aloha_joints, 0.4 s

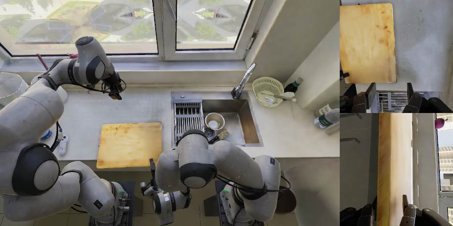R joints 67 51 27 -129 -112 84 83, 190 133 235, 93 28 -23, 23 0 97, 40. L joints -41 -19 33 -129 2 114 -100, 468 281 573, 0 -14 -99, 100 -1 0, 55. Camera -99 19 1387, 48 0 -88, -1 -100 0
[-0.717, -0.325, 0.585, -2.244, 0.037, 1.990, -1.744, 0.62, 1.164, 0.895, 0.480, -2.258, -1.953, 1.473, 1.440, 0.45]

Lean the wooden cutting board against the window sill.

[-0.718, -0.325, 0.585, -2.244, 0.037, 1.990, -1.744, 0.63, 1.150, 0.850, 0.491, -2.291, -1.950, 1.489, 1.425, 0.00]
